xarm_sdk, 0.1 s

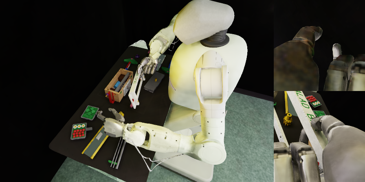R 367 55 238, 37 92 -12, 32 -1 95, 13, tips -28 -86 195, -25 -103 195, -15 -76 100, 4 -80 92, 22 -87 79. L 449 351 200, 70 -68 -21, 71 70 9, 35, tips -35 83 196, -34 125 195, -12 79 98, 5 80 91, 24 86 80. Camera 148 690 863, 22 -61 -76, -94 -34 0
right.set_servo_cartesian([366.5, 55.3, 237.6, 97.1, -17.2, 155.8])
right.set_gripper_position(114)
right.move_thumb(-28.1, -86.5, 194.9)
right.move_index(-25.4, -102.8, 195.1)
right.move_middle(-15.4, -75.7, 99.7)
right.move_ring(3.7, -80.2, 92.2)
right.move_little(22.1, -87.2, 79.2)
left.set_servo_cartesian([448.8, 351.1, 200.4, 156.5, 76.6, 111.6])
left.set_gripper_position(311)
left.move_thumb(-35.4, 82.8, 195.8)
left.move_index(-33.6, 124.9, 194.9)
left.move_middle(-12.2, 79.2, 97.6)
left.move_ring(5.3, 80.2, 91.2)
left.move_little(24.5, 85.7, 80.5)

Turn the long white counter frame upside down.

right.set_servo_cartesian([360.7, 59.7, 217.6, 99.7, -23.2, 154.5])
right.set_gripper_position(0)
right.move_thumb(-28.2, -86.3, 195.0)
right.move_index(-25.4, -103.1, 195.2)
right.move_little(22.0, -87.3, 79.1)
left.set_servo_cartesian([448.7, 351.1, 200.6, 156.4, 76.6, 111.4])
left.set_gripper_position(322)
left.move_thumb(-35.3, 83.1, 195.7)
left.move_index(-33.4, 124.5, 194.8)
left.move_middle(-12.3, 79.3, 97.6)
left.move_ring(5.3, 80.3, 91.1)
